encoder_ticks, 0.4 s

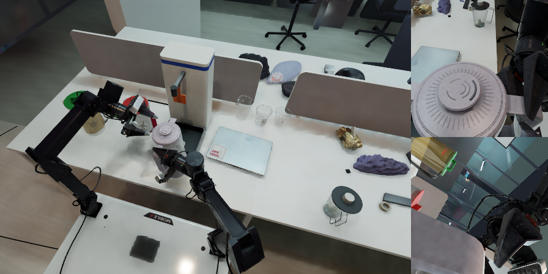R joints 43 61 44 20 -30 -126, 207 12 330, 26 96 3, -55 13 82, 24. L joints -20 88 107 -67 58 43, 276 57 385, 5 -92 -40, -100 -7 3, 87. Camera -210 -290 1056, 58 15 -80, 27 -96 1
2539,2747,2546,2272,1704,616,24,1823,3046,3269,1284,2704,2539,87

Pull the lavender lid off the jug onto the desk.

2539,2744,2541,2319,1703,616,0,1746,3008,3119,1535,2628,2382,88
